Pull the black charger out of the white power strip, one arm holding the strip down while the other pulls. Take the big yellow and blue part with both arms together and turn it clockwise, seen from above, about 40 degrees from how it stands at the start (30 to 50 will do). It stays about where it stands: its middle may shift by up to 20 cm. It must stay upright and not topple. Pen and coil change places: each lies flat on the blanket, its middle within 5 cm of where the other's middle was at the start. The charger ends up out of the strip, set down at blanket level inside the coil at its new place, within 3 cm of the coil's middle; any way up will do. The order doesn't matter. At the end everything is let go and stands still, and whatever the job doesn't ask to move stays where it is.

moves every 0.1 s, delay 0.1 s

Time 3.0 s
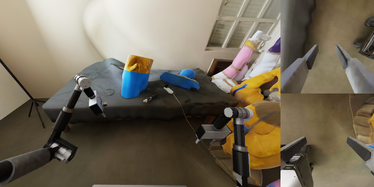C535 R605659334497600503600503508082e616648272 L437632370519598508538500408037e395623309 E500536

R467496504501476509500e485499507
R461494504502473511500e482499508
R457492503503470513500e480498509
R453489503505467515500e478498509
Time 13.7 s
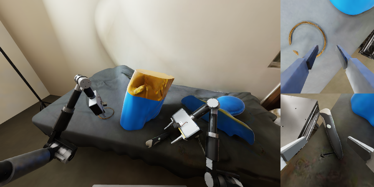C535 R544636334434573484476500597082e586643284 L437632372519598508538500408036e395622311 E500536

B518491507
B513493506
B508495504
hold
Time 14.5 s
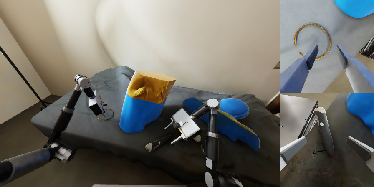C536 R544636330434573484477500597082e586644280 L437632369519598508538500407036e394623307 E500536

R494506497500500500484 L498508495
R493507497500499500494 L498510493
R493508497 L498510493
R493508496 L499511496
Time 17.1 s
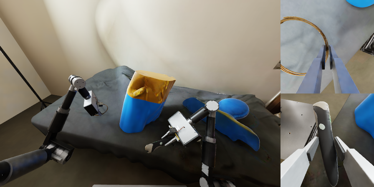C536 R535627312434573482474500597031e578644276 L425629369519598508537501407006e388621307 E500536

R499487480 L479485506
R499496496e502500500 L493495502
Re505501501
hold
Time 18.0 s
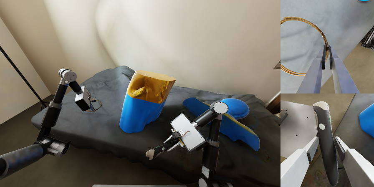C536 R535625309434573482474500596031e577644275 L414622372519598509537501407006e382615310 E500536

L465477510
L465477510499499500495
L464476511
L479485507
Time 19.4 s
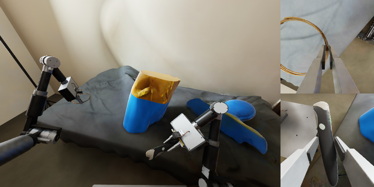C535 R528625309434573481473500596031e570644276 L391612376519598508539500408006e366605313 E500536

B499520515
B499520515
B499515511
B500510507
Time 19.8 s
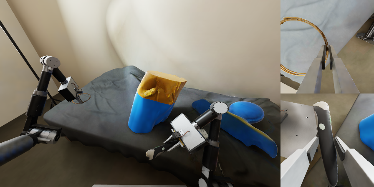C536 R531624305434573481473500596031e574644271 L395611372519598508539500408006e371605309 E500536

B500505503
hold
hold
hold
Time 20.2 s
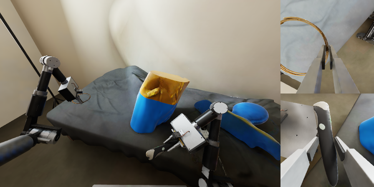C536 R536620309434573482473500596031e577639276 L399607377519598508539500408006e374600314 E500536

hold
R498500499499501499490e499500500
R491501496498502498490e495500499
R482501492496504496490e491500497
R474500488495507494490e487499496
R468500484495509493490e484499494
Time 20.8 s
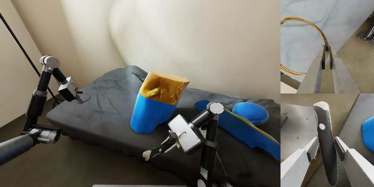C536 R530621306438576482481508598031e575639275 L399607377519598508539500408006e374600314 E500536

R465499481494511492490e481498493
R462498478494512492490e480497492
R461497476495512493490e480497491
R462497474496513494490e480497490
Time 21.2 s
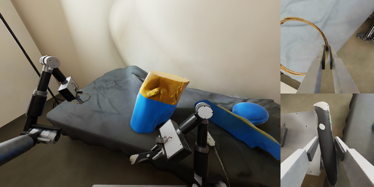C536 R512620297444582487504519598031e566638271 L399607377519598508539500408006e374600314 E500536

R465495473497513495490e481497490
R468494474497512496490e482497492
R472495477498511497490e485497493
R477495480499509498490e488497493
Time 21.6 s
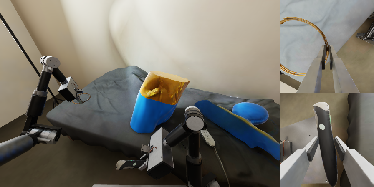C536 R501618288447585493522522595031e560637268 L399607377519598508539500408006e374600314 E500536

R484495484499506499490e491498495
R491497490500503500490e495499496
R496499496e498500498
hold
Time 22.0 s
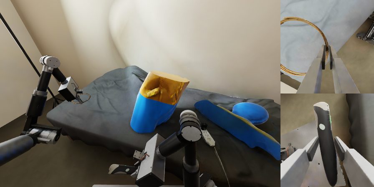C536 R496617284448585496528522593031e557636267 L399607377519598508539500408006e374600314 E500536

hold
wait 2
R497500503500501500490e500499502
R488501512499504500490e500497508
R475502523499508499490e499493515
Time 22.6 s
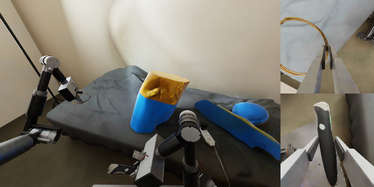C536 R492617287447585497532523592031e557635270 L399607377519598508539500408006e374600314 E500536

R465505534500512497490e498488523
R458508544500516497490e498484529
R453512553501519496490e498481533
R453516562504521496490e498477535
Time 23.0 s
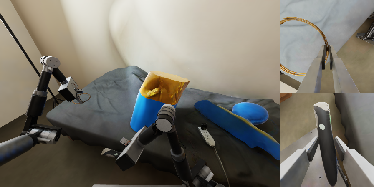C536 R476621304451587508553522582031e557630279 L399607377519598508539500408006e374600314 E500536

R456518570507523496490e498474536
R463520577509524496490e498471535
R471519582511523497490e499470534
R480516584512522499490e500470531
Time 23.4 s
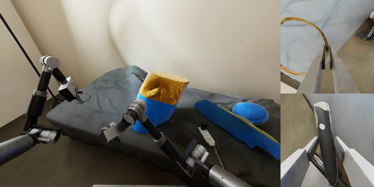C536 R459629336462586534579511560031e556619293 L399607377519598508539500408006e374600314 E500536

R489510583514521500490e500471527
R497505577514518500490e499473523
R502500566512514500490e499476519
R505497550509510500490e499482513
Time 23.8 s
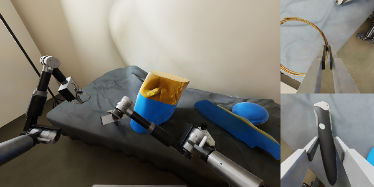C536 R457632371475576560593502536031e556608303 L399607377519598508539500408006e374600314 E500536

R503497529506505500490e500489508
R501498511e500495503
R501499502
hold
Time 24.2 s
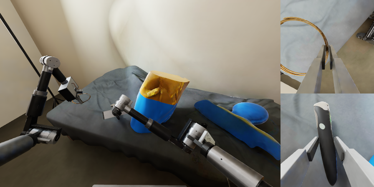C536 R457632376477574564594501533031e556605305 L399607377519598508539500408006e374600314 E500536

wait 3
R499505500
R499509500
R499510500
R500511500e495512488
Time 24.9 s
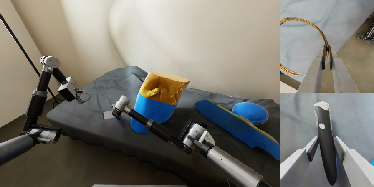C536 R457634376477573564594501534030e556607304 L399607377519598508539500408006e374600314 E500536

R500511499e494513486
R498512497
R499511499
R500511500
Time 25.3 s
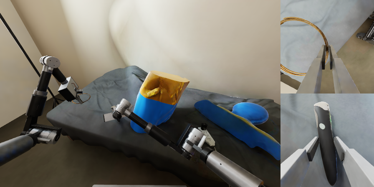C536 R457638376477573564594501534030e555610301 L399607377519598508539500408006e374600314 E500536

R500507500500500500536
R500502500500500500536e497503496
R500500500500500500523e497502496
hold
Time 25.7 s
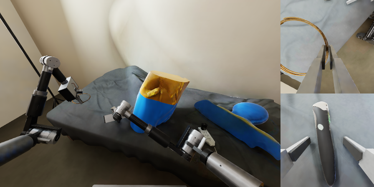C536 R457640376477573564594500533066e555611300 L399607377519598508539500408006e374600314 E500536

hold
hold
R501481498
R502462496
R508462484
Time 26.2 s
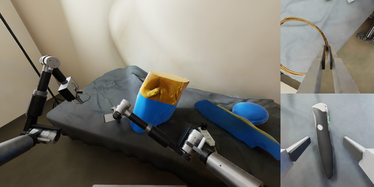C536 R457633375477574564594500533066e555611300 L399607377519598508539500408006e374600314 E500536

R515470472
R518475467
R518475467e504510494
R518475466e501509494
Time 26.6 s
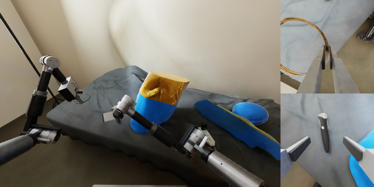C536 R464621362477573564594500534066e556611301 L399607377519598508539500408006e374600314 E500536

R518475466
R510485481
R502495496
hold
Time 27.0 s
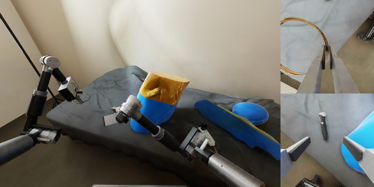C536 R469614353477573564594500534066e557613299 L399607377519598508539500408006e375600314 E500536

hold
B495498498
B491496496
B487493494
B485490493
B484489492
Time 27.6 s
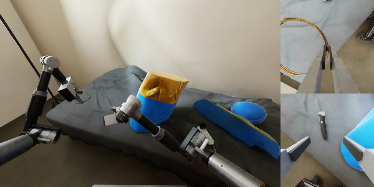C536 R468618347477573564594500533066e556617293 L399611372519598508538500407006e373605309 E500536

B484489491
B484489491
B484489491
B484489491
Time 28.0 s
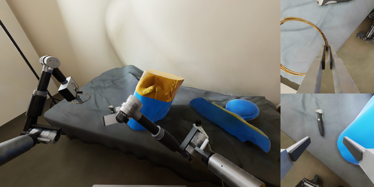C536 R468621353477573564594500533066e556620299 L399614378519598508537500407006e373607315 E500536

B484489492
B484489492
B484489492
B484489491
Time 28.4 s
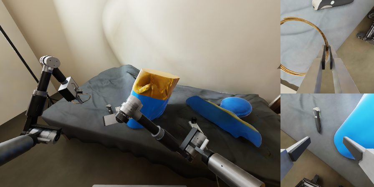C535 R469624354477573564594500533066e557623300 L400617378519598508538500407006e374610316 E500536

B483489491
B483489491
B483489491
B484489491
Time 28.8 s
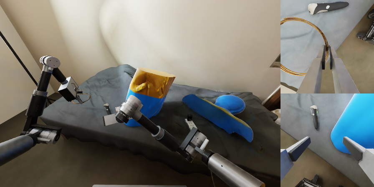C536 R469620349477573564594500533066e557618296 L400613374519598508538500408006e375606311 E500536

B484489491
B484489491
B484489491
B484489492
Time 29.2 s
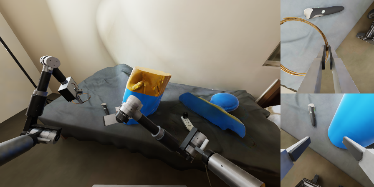C536 R467617355477573564594500534066e555616301 L397610379519598508538500408006e372603316 E500536

B484489492
B488491494
B492494496
B495497498
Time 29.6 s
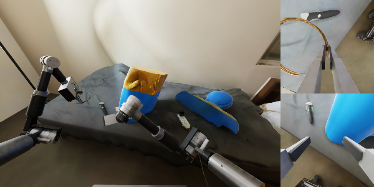C536 R464620354477573564594500534066e551618301 L394613378519598508538500408006e369606315 E500536

hold
hold
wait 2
R502501500498501500500e500500500
R509504499495505503500e504500502
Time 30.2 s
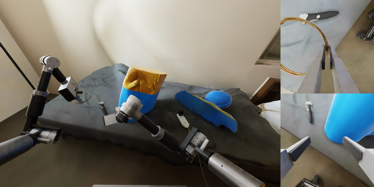C536 R469621354477574563595502531066e557620301 L399614378519598508538500407006e373607315 E500536

R518507499490510507500e510501505
R527509498485513509500e514502506
R533509497482516510500e517502507
R537508495480519511500e520502509
